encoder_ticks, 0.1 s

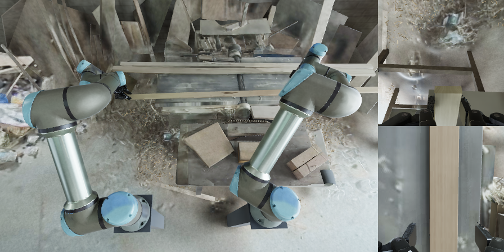R joints 56 -42 71 -119 -90 -124, 703 -616 38, -1 0 -100, -100 0 1, 75. L joints 101 -41 78 -120 -125 103, 695 414 20, 0 -57 -82, 100 1 0, 33. Camera -97 48 1047, 48 -1 -88, -2 -100 0
2687,1571,2852,693,1025,643,75,3192,1585,2934,683,630,3220,33

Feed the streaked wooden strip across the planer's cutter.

2719,1546,2897,672,1025,674,75,3142,1566,2979,622,623,3160,21
